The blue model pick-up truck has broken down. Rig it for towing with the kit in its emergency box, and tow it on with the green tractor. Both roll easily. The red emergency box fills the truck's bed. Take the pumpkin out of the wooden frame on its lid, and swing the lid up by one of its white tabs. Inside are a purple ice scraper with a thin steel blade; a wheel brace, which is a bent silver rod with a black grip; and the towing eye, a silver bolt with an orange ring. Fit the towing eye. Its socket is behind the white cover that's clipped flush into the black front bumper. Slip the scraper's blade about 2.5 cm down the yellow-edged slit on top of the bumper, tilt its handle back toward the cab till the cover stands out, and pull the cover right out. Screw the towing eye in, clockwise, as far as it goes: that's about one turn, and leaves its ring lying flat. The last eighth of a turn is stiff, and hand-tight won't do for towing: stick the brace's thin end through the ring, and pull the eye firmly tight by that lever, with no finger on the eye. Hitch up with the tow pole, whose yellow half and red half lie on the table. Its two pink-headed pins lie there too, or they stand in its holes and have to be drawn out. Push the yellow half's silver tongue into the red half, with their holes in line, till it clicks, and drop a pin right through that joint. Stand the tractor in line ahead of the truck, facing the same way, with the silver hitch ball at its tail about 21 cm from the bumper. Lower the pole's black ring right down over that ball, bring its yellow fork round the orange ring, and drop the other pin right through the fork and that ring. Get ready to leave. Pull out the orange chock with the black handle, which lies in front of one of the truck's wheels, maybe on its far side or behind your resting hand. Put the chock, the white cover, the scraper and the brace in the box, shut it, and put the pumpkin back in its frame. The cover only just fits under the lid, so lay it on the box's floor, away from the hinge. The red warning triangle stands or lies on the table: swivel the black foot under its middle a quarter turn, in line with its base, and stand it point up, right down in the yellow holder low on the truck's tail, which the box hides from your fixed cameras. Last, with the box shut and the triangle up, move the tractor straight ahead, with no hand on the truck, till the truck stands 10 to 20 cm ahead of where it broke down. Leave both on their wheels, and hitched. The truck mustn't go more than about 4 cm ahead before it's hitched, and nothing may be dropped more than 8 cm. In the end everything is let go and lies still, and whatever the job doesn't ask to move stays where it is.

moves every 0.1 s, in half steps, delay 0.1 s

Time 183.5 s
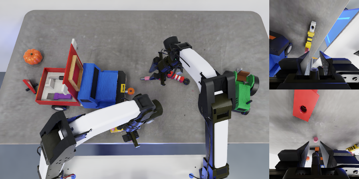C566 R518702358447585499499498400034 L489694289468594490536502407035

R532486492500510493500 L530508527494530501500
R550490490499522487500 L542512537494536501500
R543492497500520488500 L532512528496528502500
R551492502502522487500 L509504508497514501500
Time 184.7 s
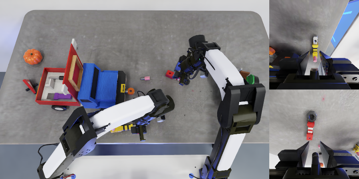C566 R545696356464593512466499406034 L497697297465594495513500401035

R535500501498512492500
R531500501498510492500
R524500499499506494500
R523500498499506494500
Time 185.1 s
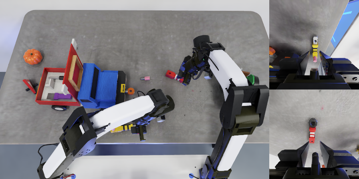C566 R551696356468594513460500408034 L497697297465594495513500401035

R520502499498506496500
R520502499496506495500
R520502499497506493500
R516502498499504494500
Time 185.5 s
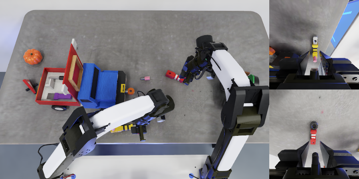C566 R553695356470594514457500410034 L497697297465594495513500401035

R511502498
R506502499
R504500501
R504500501
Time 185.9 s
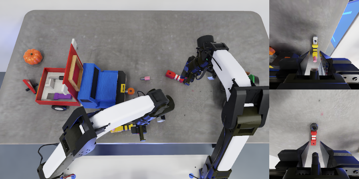C566 R555696356471595514456500410034 L497697297465594495513500401035

R504502501
R503500499
hold
hold
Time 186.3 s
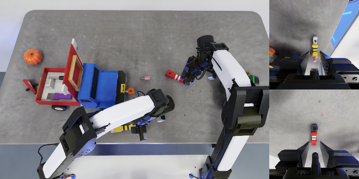C566 R555696356472595514456500410034 L497697297465594495513500401035

hold
R495522504500502500500 L494518498
R491544511503504499500 L487538494501500498500
R490554512 L488544497
R485548512 L492538502
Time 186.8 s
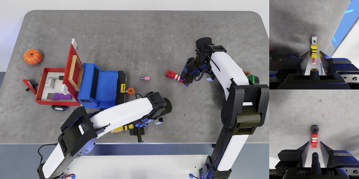C566 R555700357473595515454501411034 L495702295465593495512499401035

R486542510 L491534503
R487542508 L491532503
R494528506 L496520502
R496512502 L501506503
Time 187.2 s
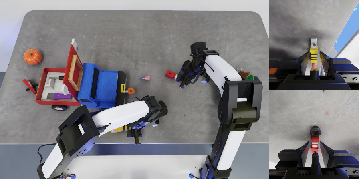C566 R553708358473595515454501411034 L493708295466594495513499401035

R499504502
R498504499498500499466 L501500503501500498465
R498504499498500499466 L501500503501500498465
R498506499500500500481 L499500502500500500479
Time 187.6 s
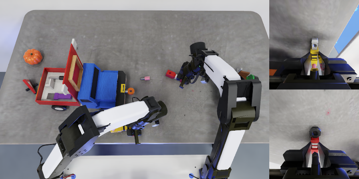C566 R553708358473595516454502411019 L493708295466594495513500401022

R498504499500500500484 L499500502500500500479
R498504499500500500484 L499500502500500500479
R498504499500500500484
R498474499 L508472503
R498444499 L515444503
R500450500 L510456499
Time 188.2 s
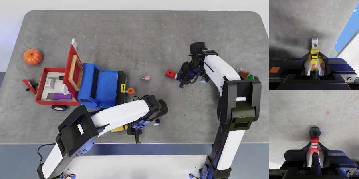C566 R553706358474595515454501411018 L495705296467594496513500401022

R502470501 L497482493
R501492498 L496498495
R501492498 L498500496
R502492501
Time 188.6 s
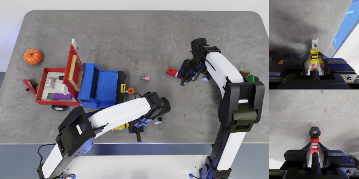C566 R552702358474595515454501411018 L495701296467594496512500401022

R502492501
R501492503
R499494502
R500496500
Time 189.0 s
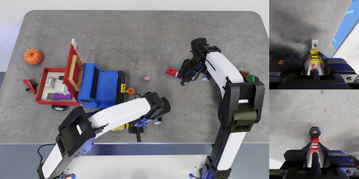C566 R552702358474595515454501411018 L495701296467594496512500401022

hold
hold
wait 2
L529504495500506500490
L559508491499512502490
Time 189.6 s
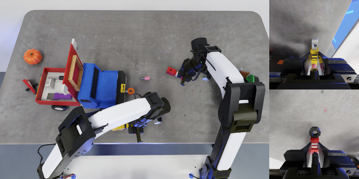C566 R552701358474595516454502411018 L496701296466594496512500401022

L552508491499512502490
L537514491499508502490
L538520496501508503490
L527530499502506501490
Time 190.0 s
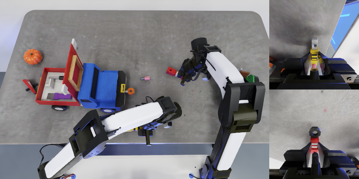C566 R552701358473595515454501411018 L506704294466594497506499400022

L508534498
L501520506
L503510507
L503506507501500498514
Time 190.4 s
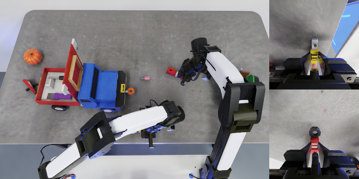C566 R552701358473595515454501411018 L508708293465594497504499400022

L503504507501500498510
L501504506501500498507
L501504506
L501504503
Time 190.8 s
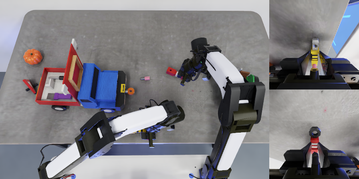C566 R552701358473595515454501411018 L508709293465594498504499400032

L501502503
R495502471497492501490 L499500502501502491500
R489504440496482502490 L499500502502502479500
R487504429497478505490 L503498502500500471500
